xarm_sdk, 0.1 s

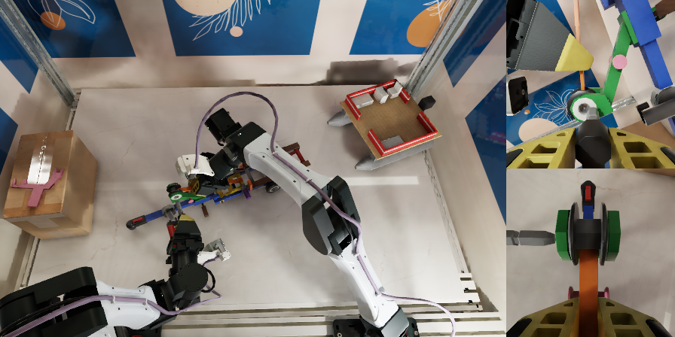R 341 132 108, -28 71 -64, 93 36 0, 10. L 250 150 118, 99 13 -10, -15 39 -91, 20. Camera -37 -10 905, 48 -1 -88, -2 -100 0
right.set_servo_cartesian([341.2, 131.8, 107.7, -180.0, -49.9, 111.1])
right.set_gripper_position(93)
left.set_servo_cartesian([250.0, 149.7, 118.5, -96.5, 23.7, -85.1])
left.set_gripper_position(179)

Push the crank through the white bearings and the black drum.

right.set_gripper_position(0)
left.set_servo_cartesian([252.8, 147.4, 126.6, -95.4, 22.1, -85.2])
left.set_gripper_position(0)
